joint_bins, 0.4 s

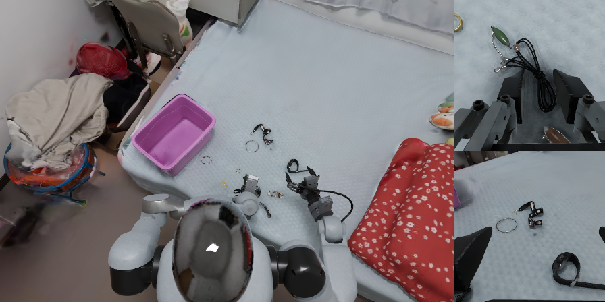R joints -105 60 53 117 31 -6 -21, 408 -334 222, 91 27 -31, 28 -96 0, 98. L joints 27 -85 58 -85 -84 14 -69, 400 -166 12, 54 -19 -82, -26 -96 5, 30. Camera -29 -13 1337, 42 -2 -91, 1 -100 2

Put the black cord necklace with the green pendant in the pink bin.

128 128 128 128 128 128 128 255 128 128 128 127 128 128 128 67
